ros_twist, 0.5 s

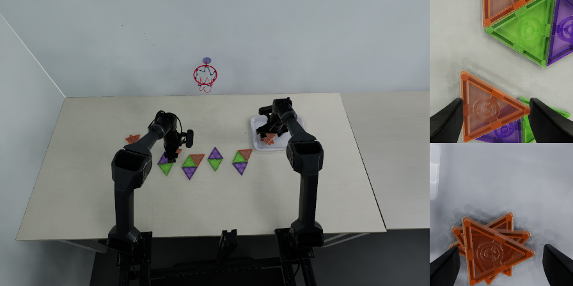R 470 -269 28, 0 0 -100, 25 -97 0, 76. L 379 172 34, -10 1 -99, -99 2 10, 59. Camera -126 21 1024, 49 -3 -87, -2 -100 2

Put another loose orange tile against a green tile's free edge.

right_twist: {linear: {x: 0.000, y: 0.000, z: 0.000}, angular: {x: 0.00, y: 0.00, z: 0.00}}
right_gripper: {position: 0.077}
left_twist: {linear: {x: -0.019, y: -0.033, z: -0.032}, angular: {x: 0.01, y: 0.01, z: 0.01}}
left_gripper: {position: 0.053}
